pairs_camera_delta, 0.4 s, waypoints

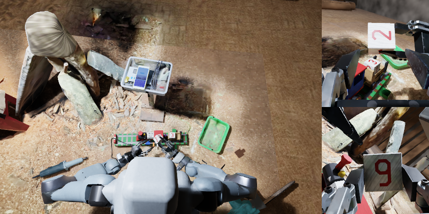R -13 232 1296, -75 -63 22, 49 -74 -47, 45. L -69 255 1282, 84 -46 28, 54 67 -51, 62. Camera 1568, 0 -40 -92

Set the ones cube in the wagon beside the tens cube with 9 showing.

R: position x=-2 y=-1 z=-1 rotation rx=-6.3 ry=-0.9 rz=+5.1 grip=-45 | L: position x=+1 y=+2 z=-1 rotation rx=+0.1 ry=+0.0 rz=-0.2 grip=+1
